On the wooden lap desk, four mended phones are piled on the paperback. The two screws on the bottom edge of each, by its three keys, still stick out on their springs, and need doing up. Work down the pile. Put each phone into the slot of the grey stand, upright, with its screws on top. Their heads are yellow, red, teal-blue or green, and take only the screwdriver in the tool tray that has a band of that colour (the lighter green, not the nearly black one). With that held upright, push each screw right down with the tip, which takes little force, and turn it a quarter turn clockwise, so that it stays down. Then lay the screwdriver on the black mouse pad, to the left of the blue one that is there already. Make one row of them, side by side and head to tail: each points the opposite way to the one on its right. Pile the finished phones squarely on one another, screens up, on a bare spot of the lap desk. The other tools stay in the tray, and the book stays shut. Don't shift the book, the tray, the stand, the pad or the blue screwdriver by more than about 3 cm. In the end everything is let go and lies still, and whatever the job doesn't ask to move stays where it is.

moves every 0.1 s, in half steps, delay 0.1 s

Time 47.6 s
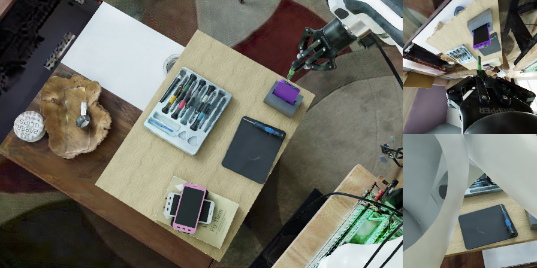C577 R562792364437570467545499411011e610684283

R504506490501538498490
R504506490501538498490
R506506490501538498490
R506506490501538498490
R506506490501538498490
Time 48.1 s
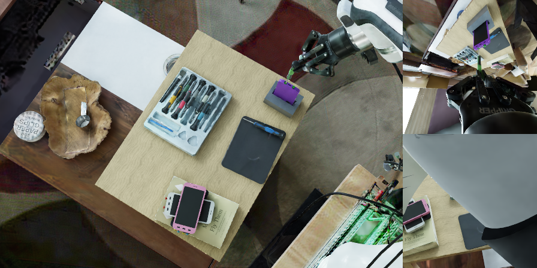C577 R562792364431570482524499403011e608678276

R505506489501538498490
R505506489501538498490
R505506489501538498490
R505506489499538497490
R505506489499538497490
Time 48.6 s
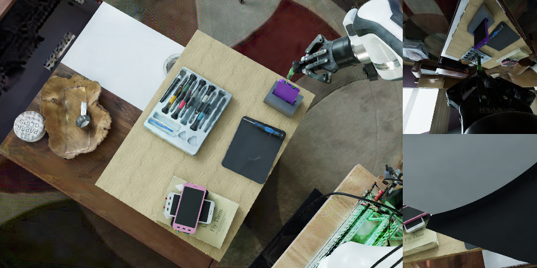C577 R562792364429570498501499400011e605673270

R504506490499538497490
R504506490501538498490
R505506489501538498490
R505506489501538498490
R505506489499538497490
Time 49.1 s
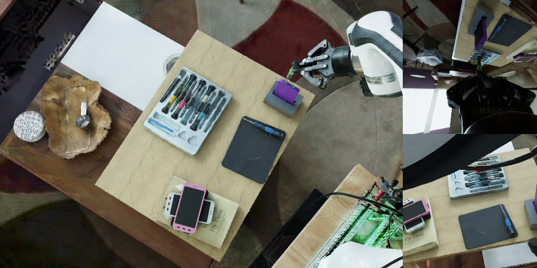C577 R562792364430570515478499402011e601670264

R505506489499538497490
R503506488499536497490
R503504488499536497490
R502504489499536497490
R499504490498534499490
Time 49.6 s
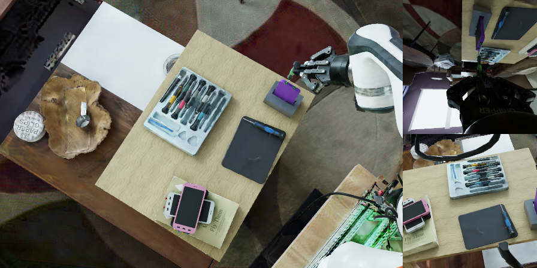C577 R563792363436570530457499410011e597667258

R498502492498528499490
R498500492498522499490
R499496494498514499490
R500490496500510500490
R499484497500506500490
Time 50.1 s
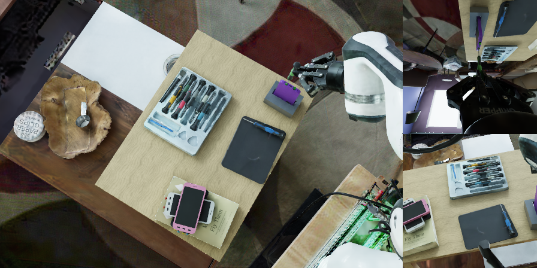C577 R563792362440571538445498417011e594665255

R498480499
R498476499
R497476501
R496478500
R494480501
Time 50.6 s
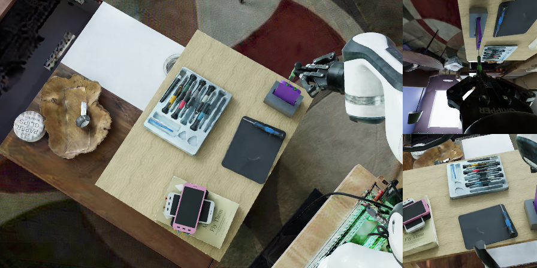C577 R563791362441571539443498418011e593665253

R494482501
R493482503
R493482503
R495484504
R496488502
